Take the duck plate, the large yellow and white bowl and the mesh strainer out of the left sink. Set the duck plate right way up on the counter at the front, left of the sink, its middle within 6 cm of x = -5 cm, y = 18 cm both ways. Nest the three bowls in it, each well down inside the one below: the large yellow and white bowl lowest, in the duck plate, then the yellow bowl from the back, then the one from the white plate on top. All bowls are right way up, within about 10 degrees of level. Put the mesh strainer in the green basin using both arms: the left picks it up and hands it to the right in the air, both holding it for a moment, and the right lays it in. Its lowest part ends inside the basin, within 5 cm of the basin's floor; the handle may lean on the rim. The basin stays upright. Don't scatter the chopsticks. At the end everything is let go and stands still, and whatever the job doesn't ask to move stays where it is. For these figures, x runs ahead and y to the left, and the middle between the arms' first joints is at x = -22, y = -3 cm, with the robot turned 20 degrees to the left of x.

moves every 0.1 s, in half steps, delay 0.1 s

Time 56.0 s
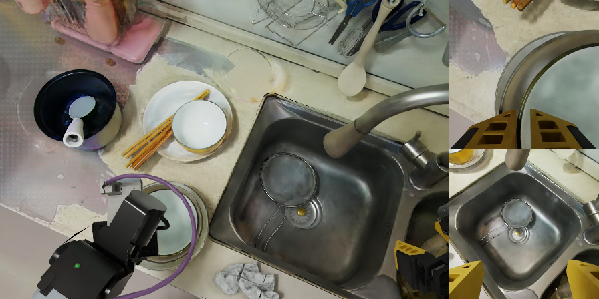C570 R575649269471570566592500540063 L460681279491588547600506508008

L500490498500500500507
L498486492
L499466488498500500510
L498446482496500501510
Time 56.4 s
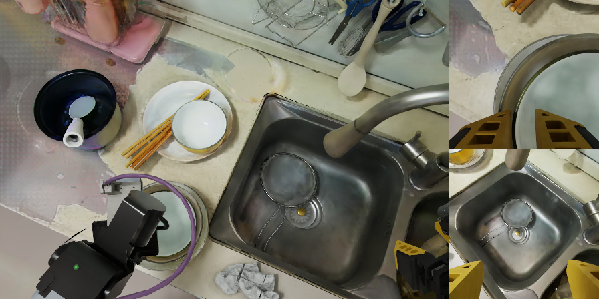C570 R575649269471570566592500540063 L460681280492587548600505508018

L498452482497500503506
L491476477493498506500
L484500475488496509500
L481504478488494509500
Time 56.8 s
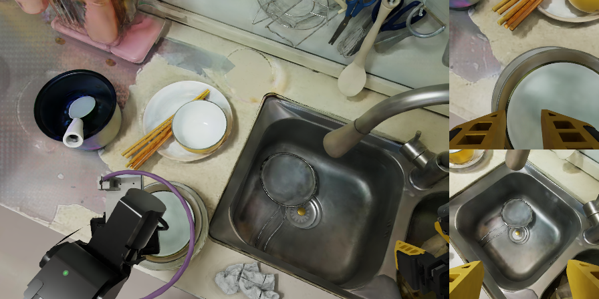C570 R575649269471570566592500540063 L462674280495586551600502506025

L482502481490496508500
L484502483491496508500
L485500487493496508500
L488500490495496505500
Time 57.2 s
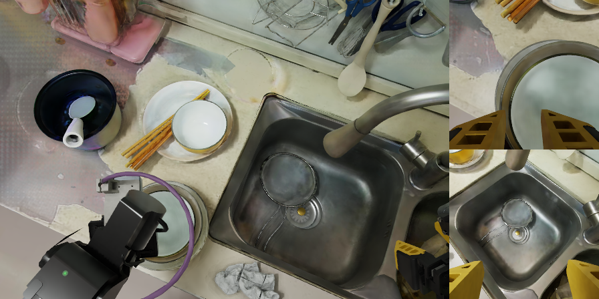C570 R575649269471570566592500540063 L461674278494587549600503507025

L490498494
L495500497
hold
hold
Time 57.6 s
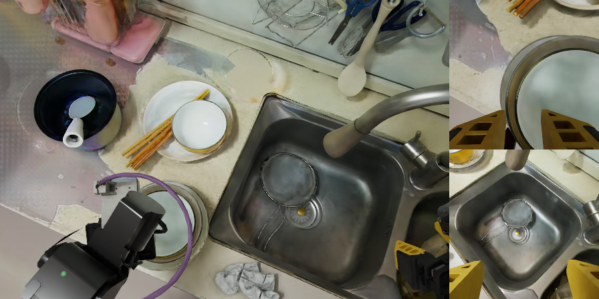C570 R575649269471570566592500540063 L460674277492588547600505508025

hold
hold
hold
L504480501500502500500
L504460501500504500500
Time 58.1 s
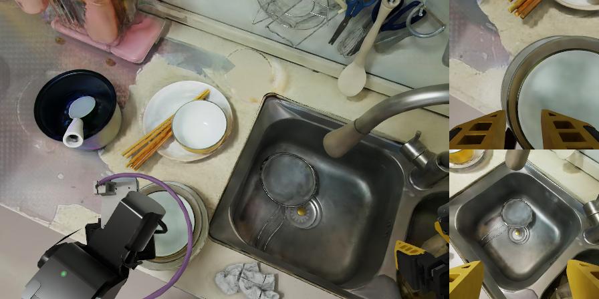C570 R575649269471570566592500540063 L460674277491588547600505508025

L511454524498512498500
L516466544494520499500
L519492561488528501500
L530504573487536497500
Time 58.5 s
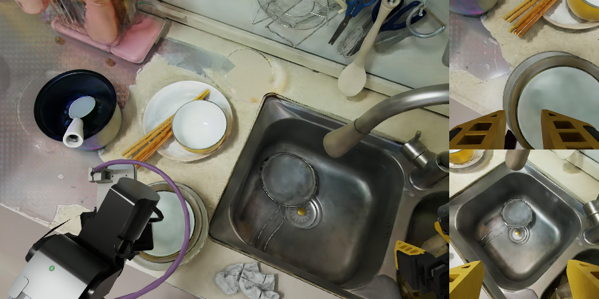C570 R575649269471570566592500540063 L460666281492588548600505506025

L541502585492542491500
L549496594497544488500
L550494598501544485500
L550492598503544485500
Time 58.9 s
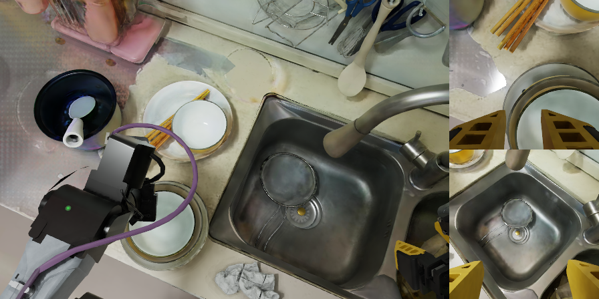C570 R575649269471570566592500540063 L462668292496592539599507493025

L546494599503544485500
L546496599501544485500
L543496597499542486500
L543496595499542486500
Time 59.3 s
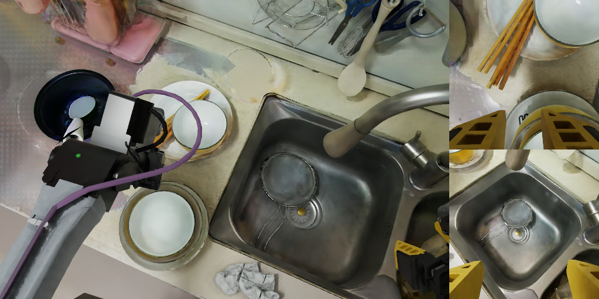C570 R575649269471570566592500540063 L466668306505593535597504477025

L543500593501540485500
L542506589499538486500
L538514582499534486500
L534516572499528486500
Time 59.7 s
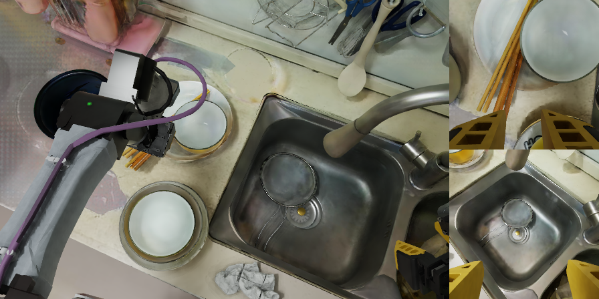C570 R575649269471570566592500540063 L471668320512594532593501463025

L529518557499524488500
L524512538502518489500
L521514532502514489500
L519516531502512489500
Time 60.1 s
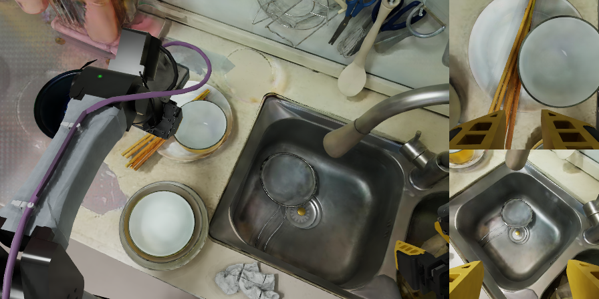C570 R575649269471570566592500540063 L473670327516594529590499455025

L520518537502510489500
L520518535502508489500
L519516533502508489500
L518512527504508489500
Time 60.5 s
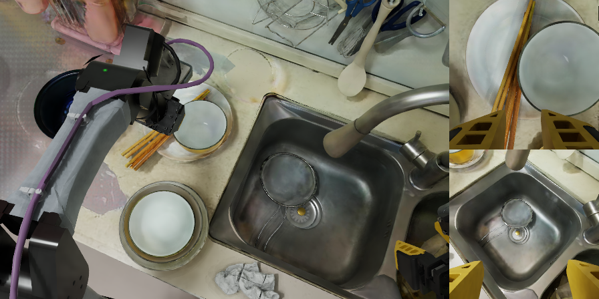C570 R575649269471570566592500540063 L474672330516595528589498454025

L518512527504508489500
L518514527502508489500
L518516529502508489500
L518514525502508489500
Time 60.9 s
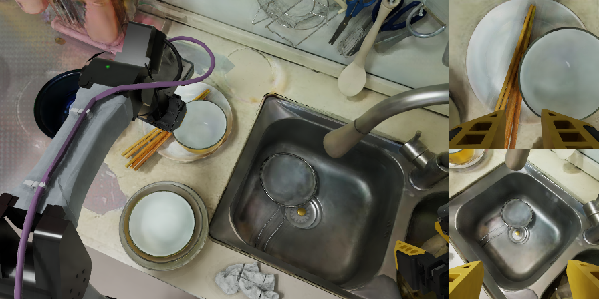C570 R575649269471570566592500540063 L475673331517595528589498454025

L516512519502506489500
L514508515504506489500
L514508515504506489500
L514508515502506489500
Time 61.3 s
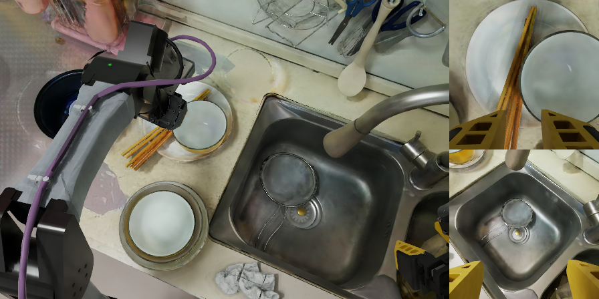C570 R575649269471570566592500540063 L475674332517595528589498454025

L513508514502506489500
L511510512500506492500
L506506509501504494500
L503502505
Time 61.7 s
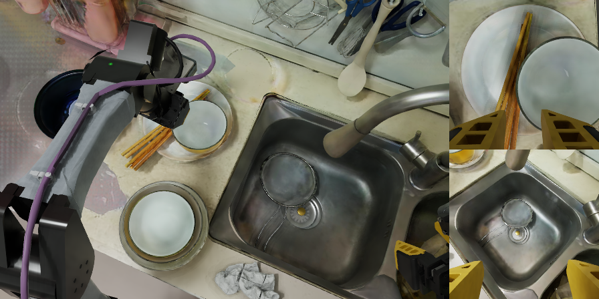C570 R575649269471570566592500540063 L477675334520594528588495452025

hold
hold
hold
hold
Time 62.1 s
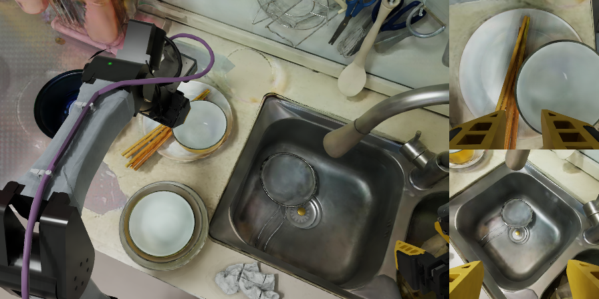C570 R575649269471570566592500540063 L477675334522593528587494451025

L503518512501500504500
L503534522
L504542528
L505540522
L503530514505500505500
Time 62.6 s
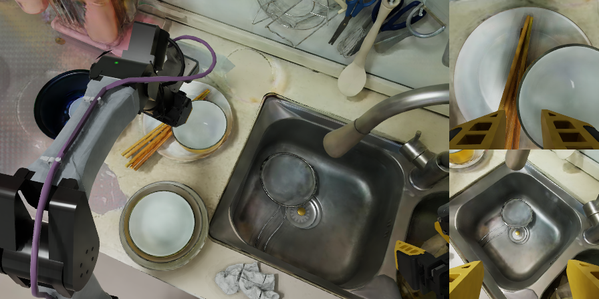C570 R575649269471570566592500540063 L478680337522594527587494451025

L502526508505500505500
L500530500501500506500
L496538493497498507500
L496536489495498507500
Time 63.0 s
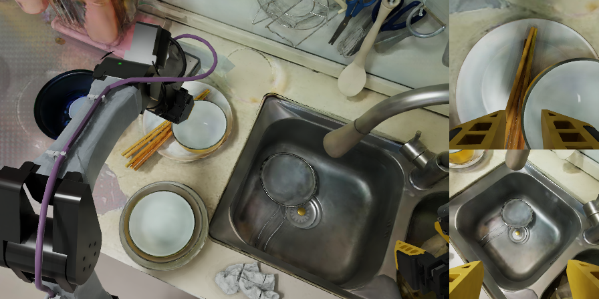C570 R575649269471570566592500540063 L478682340523592531587495451025

L493536487495498507500
L495536487497498507500
L495538485495498507500
L495534485495498507500
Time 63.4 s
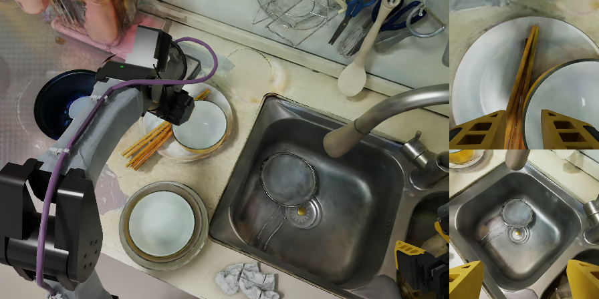C570 R575649269471570566592500540063 L478684340523592531587495451025

L495526487495498507500
L495522487497498507500
L495522485495498507500
L495522485495498507500
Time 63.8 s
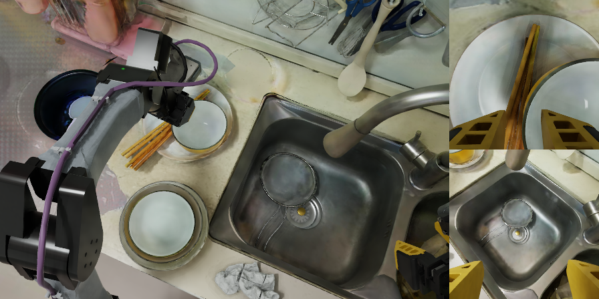C570 R575649269471570566592500540063 L478685340523592531587495451025

L495520485495498507500
L495518487495498507500
L498510490
L499504496
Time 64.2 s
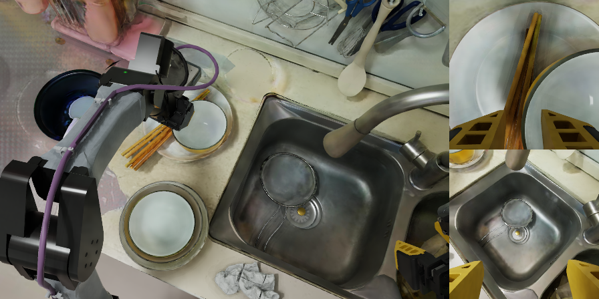C570 R575649269471570566592500540063 L478687338520593530587497451025

hold
hold
hold
hold
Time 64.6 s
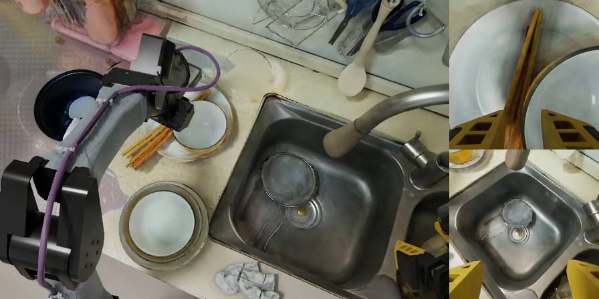C570 R575649269471570566592500540063 L478688338519594530587498451025

L500500498500500498474
L500500498500500498474
L500500498500500498491
L500500498500500498493
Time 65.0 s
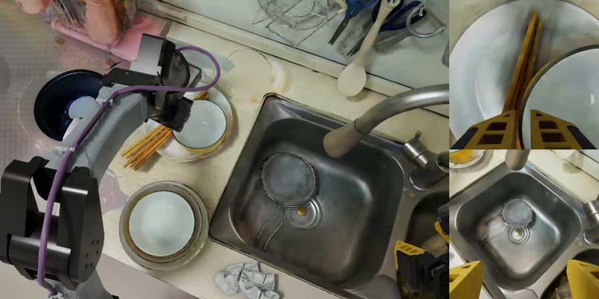C570 R575649269471570566592500540063 L478688338519594529587497451007

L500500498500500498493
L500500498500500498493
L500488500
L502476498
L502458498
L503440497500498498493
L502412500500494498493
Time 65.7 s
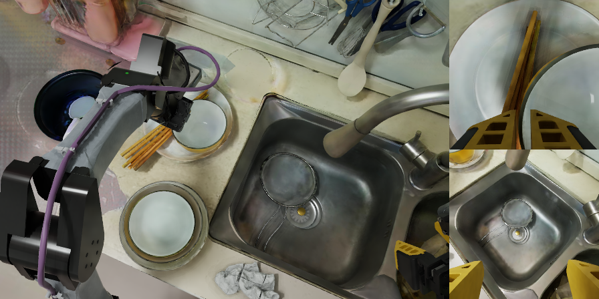C570 R575649269471570566592500540063 L478688338519594529587497451007

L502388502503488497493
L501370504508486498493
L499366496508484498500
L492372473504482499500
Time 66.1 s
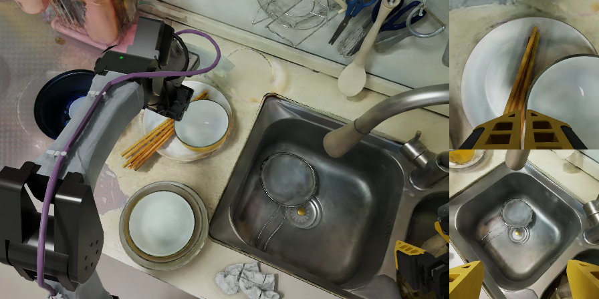C570 R575649269471570566592500540063 L478677340519594530590496456000

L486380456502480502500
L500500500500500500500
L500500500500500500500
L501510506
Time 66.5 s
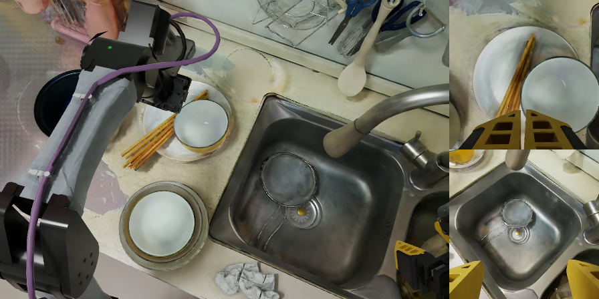C570 R575649269471570566592500540063 L478668338518593531592495461000

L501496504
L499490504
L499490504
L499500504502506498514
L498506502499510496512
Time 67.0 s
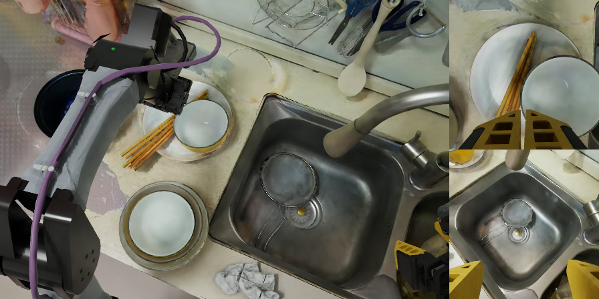C570 R575649269471570566592500540063 L478670338518594530592495461001

L500508502499512496509
L500514500497514495512
L498520500496514493512
L498526498494514493507
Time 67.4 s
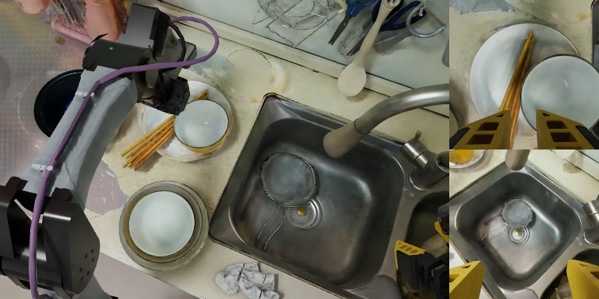C570 R575649269471570566592500540063 L478670338520593529590494457020

L500526498494514493507
L502522500496514493506
L504514501498512492500
L502510502499508494500
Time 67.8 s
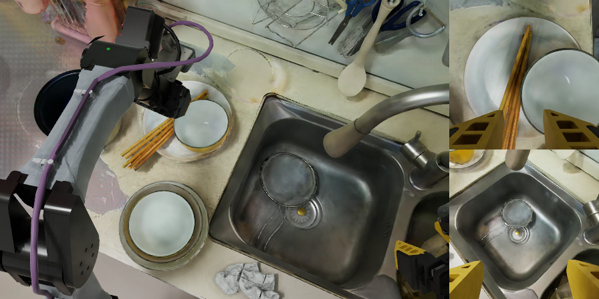C570 R575649269471570566592500540063 L477673337523594526588491454029

L502508502499506496500
L502508502499504496500
L502508502
L502508502
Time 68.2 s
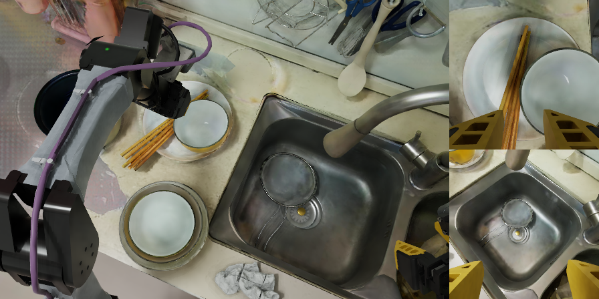C570 R575649269471570566592500540063 L477673337525593526587490452029

L500508502
L500504500
hold
hold
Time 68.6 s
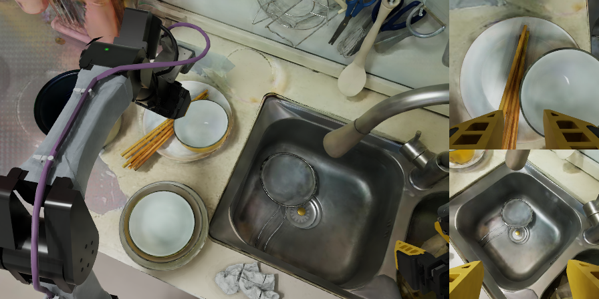C570 R575649269471570566592500540063 L477674337526593525587489451029

hold
L503522503
L506542507
L506552509498500500500
